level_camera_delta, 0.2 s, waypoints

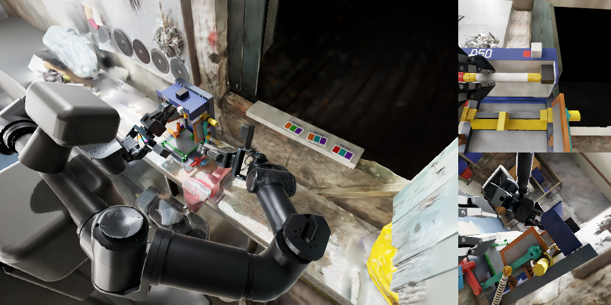R -89 661 565, -85 12 52, 48 60 64, 28. L -214 589 713, 65 -45 62, 29 89 34, 13. Camera 824, 0 77 64, 100 0 0

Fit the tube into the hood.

R500500500500500500501 L501500499500500500487
